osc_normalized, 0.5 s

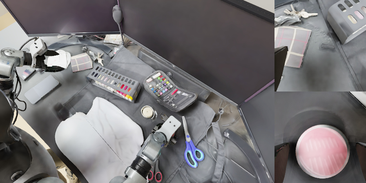R 405 -242 40, 64 -4 -77, -6 -100 0, 65. L 289 282 179, 74 -30 -60, -37 -93 1, 82. Camera 177 -276 781, 33 31 -89, 67 -74 -1

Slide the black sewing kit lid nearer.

[-0.052, 0.025, 0.194, 0.052, -0.037, -0.041, -0.48, 0.000, 0.000, 0.000, 0.000, 0.000, 0.000, -1.00]
